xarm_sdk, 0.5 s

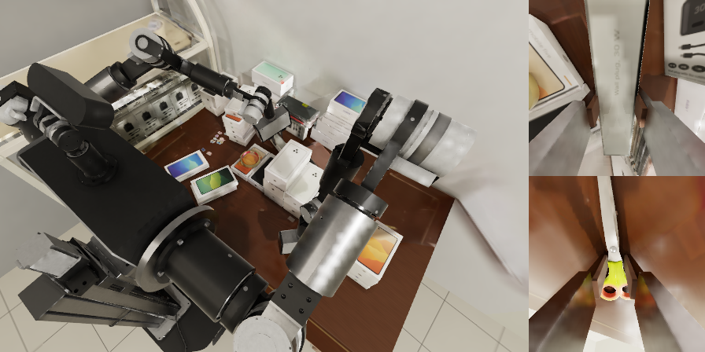R 243 -378 14, -8 -7 -99, 71 -71 -1, 19. L 582 -41 77, 24 -9 -97, 90 -36 26, 28. Camera -21 -430 918, 42 33 -85, 61 -79 0
right.set_servo_cartesian([243.5, -377.6, 14.3, -179.7, 5.9, 45.1])
right.set_gripper_position(217)
left.set_servo_cartesian([581.5, -40.9, 77.4, 165.2, -0.4, 68.3])
left.set_gripper_position(323)

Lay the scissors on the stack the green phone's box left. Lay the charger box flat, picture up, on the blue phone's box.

right.set_servo_cartesian([242.9, -379.1, 35.7, -178.3, 7.4, 45.3])
right.set_gripper_position(72)
left.set_servo_cartesian([582.0, -47.4, 124.6, 165.2, -0.4, 68.8])
left.set_gripper_position(0)
